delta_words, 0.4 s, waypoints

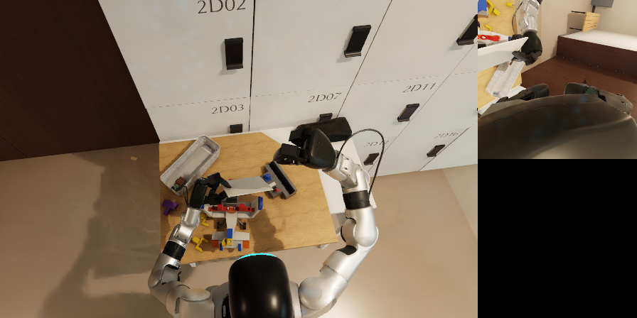R 88 649 347, -89 47 1, -46 -87 -15, 17, tips -28 71 129, -27 95 124, -56 43 54. L -29 852 356, 100 0 10, -7 -67 74, 2, tips 5 81 126, 1 87 128, 43 42 58. Camera 1115, 0 88 47, 100 0 0

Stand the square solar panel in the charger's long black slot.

R right 7 down 10 away 13 tipnear 19 cw 2 tipleft 8 open 6t500501500i500499500 L left 3 down 1 near 1 tipaway 3 ccw 2 close 2t500499500i500501500
